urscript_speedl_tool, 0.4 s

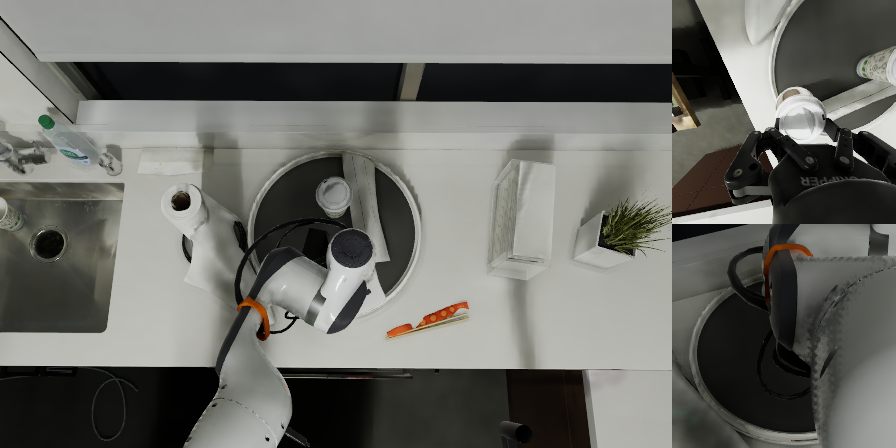R 25 1197 212, 0 100 0, 30 0 95, 77. Camera 1389, 0 96 28, 100 0 0

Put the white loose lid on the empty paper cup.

speedl(in_tool([0.006, -0.003, 0.043, 0.00, 0.00, 0.00]), a=5)
rq_move(149)
